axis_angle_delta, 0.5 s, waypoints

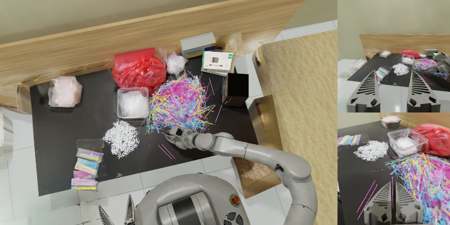R 560 -47 18, 41 43 -81, 73 -68 1, 13. L 333 264 238, 92 1 -38, 0 -100 0, 119. Camera 353 27 1416, 22 -8 -97, -33 -94 0

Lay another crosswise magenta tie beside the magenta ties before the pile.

right position: -0.3 0.0 -0.2; rotation: 0.08 0.25 0.97 0.5; gripper: 0.0
